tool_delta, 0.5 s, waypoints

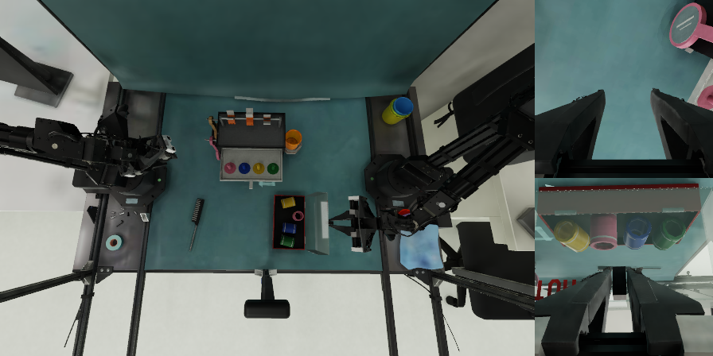R 210 653 -1, -70 71 1, -3 -2 -100, 10. L -283 589 180, 26 94 20, 87 -32 38, 34. Camera 783, 1 98 21, 100 -1 0

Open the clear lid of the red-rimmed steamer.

R506499501500500499496 L500500500
